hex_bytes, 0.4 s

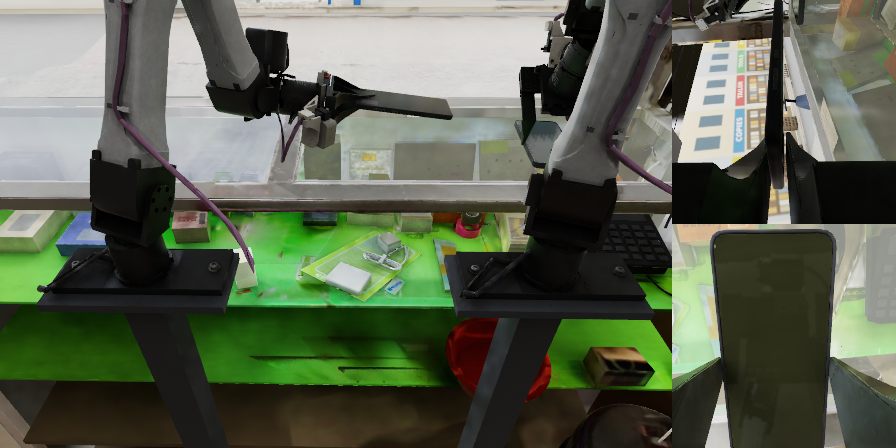R 361 375 714, 6 86 50, 99 0 -13, 77. L 52 321 753, 99 12 -3, -12 99 -2, 9. Camera 661, -1 62 78, 100 1 0

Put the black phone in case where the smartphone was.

88C6E585DA137F9510973800800800800800800FFF
